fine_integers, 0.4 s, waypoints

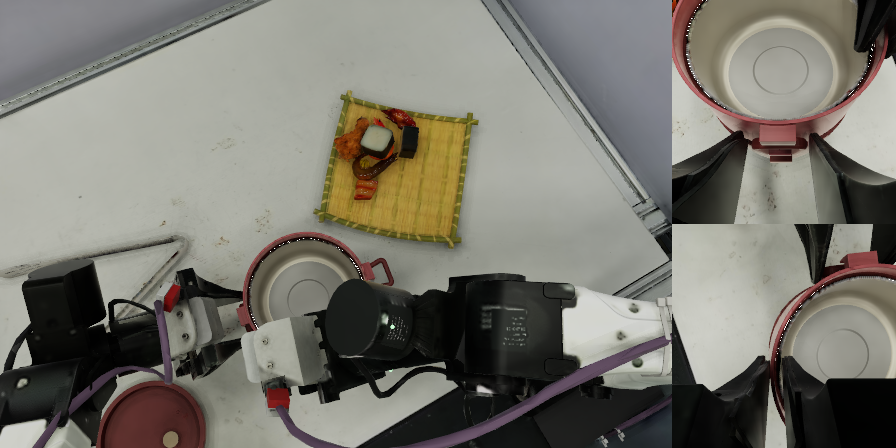R 180 6 177, 22 67 -71, 96 -27 4, 8. L 258 63 150, -16 -92 -35, -99 16 1, 45. Camera 158 2 775, 23 -14 -96, -48 -88 1
17974,598,17706,-20371,-15618,-8676,806,25829,6261,15028,13261,-15499,9108,4528

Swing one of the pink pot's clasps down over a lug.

18034,562,17697,-20379,-15559,-8721,0,25861,6339,14932,13301,-15429,9097,3419
